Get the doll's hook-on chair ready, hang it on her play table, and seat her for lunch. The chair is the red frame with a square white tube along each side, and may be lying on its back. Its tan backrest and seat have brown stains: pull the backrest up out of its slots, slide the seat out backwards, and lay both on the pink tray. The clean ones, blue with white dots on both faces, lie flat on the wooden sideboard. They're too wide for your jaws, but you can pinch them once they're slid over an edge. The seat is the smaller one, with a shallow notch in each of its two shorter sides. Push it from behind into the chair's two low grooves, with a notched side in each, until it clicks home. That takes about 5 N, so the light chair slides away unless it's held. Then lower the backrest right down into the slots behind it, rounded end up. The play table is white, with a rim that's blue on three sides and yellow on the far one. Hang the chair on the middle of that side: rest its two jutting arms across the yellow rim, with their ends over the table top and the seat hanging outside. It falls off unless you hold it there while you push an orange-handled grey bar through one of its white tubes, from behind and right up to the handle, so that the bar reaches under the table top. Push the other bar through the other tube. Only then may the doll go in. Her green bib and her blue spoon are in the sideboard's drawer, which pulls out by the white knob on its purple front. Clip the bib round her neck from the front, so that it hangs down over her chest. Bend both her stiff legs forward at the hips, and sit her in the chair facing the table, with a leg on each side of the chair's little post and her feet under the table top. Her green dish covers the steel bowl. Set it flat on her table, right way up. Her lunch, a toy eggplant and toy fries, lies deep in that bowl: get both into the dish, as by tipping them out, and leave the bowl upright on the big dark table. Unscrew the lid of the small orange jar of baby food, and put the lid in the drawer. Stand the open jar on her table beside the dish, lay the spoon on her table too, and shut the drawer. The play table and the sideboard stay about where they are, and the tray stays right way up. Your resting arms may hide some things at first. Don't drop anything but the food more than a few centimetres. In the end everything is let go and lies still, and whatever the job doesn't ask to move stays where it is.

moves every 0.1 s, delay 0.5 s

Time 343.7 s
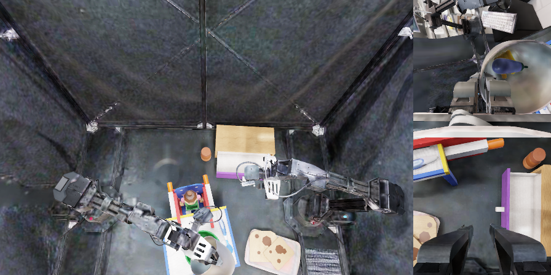C564 R546746319466593509488506401019 L510724249573558465448581526005

R501499505498505500500 L492502502497500491496
R500501503499503500500 L494503502498500494496
R499501502 L497504500499500497496
L500503499
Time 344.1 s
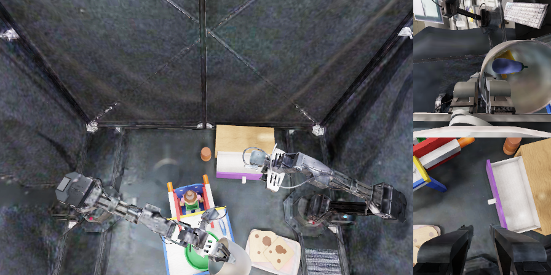C564 R550745325466593513465500406019 L518729250585539464463592514005

R498501501 L501504499
R498501501 L501504498
R498501501 L502504499
R498501501 L502504498
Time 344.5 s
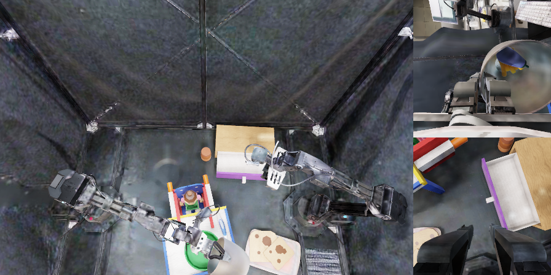C564 R551745326467593513461499408019 L515729251588528463474596510005

R498501501 L502504498
R499501501 L502504498
L502504499
L502504498
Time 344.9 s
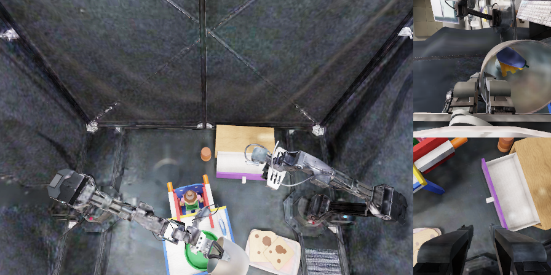C564 R551745326467593513460499408019 L515729252589527463474596510005

L502504498
L502504498
L502504498
L502505499
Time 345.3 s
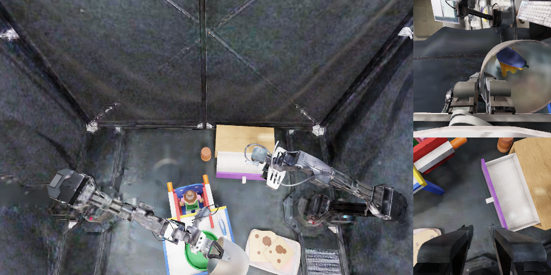C564 R551745326467593513460499408019 L515729252589527463474596509005

L502504498
L502503499
L501504498
L502504499
L502504499
L502504499
L502505498
L502504499
L502504499
L502504499
L502504499
L498505500498500496496
L495506502497500491496
L491504503495500489496
L489502505495499488496
L489500506495499488496
L489501505495500489496
L489501504496500490496
